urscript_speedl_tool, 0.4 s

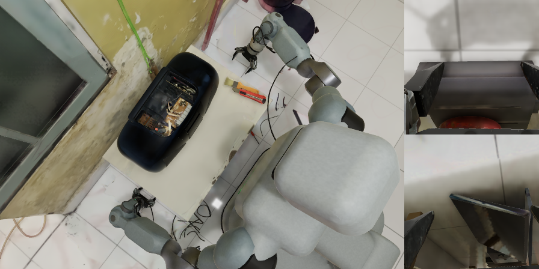R 194 1326 612, -39 88 -28, 66 5 -75, 101. L -277 1428 -43, 19 94 29, -82 -1 58, 79. Camera 1442, 0 98 18, 100 0 0

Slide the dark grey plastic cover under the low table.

speedl(in_tool([0.000, 0.000, 0.000, 0.00, 0.00, 0.00]), a=5) # right
rq_move(0) # right
speedl(in_tool([-0.030, 0.002, -0.002, 0.01, -0.05, 0.01]), a=5) # left
rq_move(55) # left
